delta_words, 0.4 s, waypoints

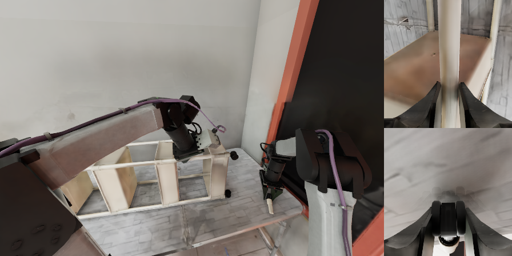R 339 538 414, -5 100 3, 95 6 -31, 26. L -36 295 398, 28 86 42, 12 41 -91, 15. Camera 557, -1 39 92, 100 3 0

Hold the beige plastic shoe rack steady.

R up 1 away 1 tipaway 0 open 25 L left 2 down 1 near 3 tipnear 1 cw 1 close 15
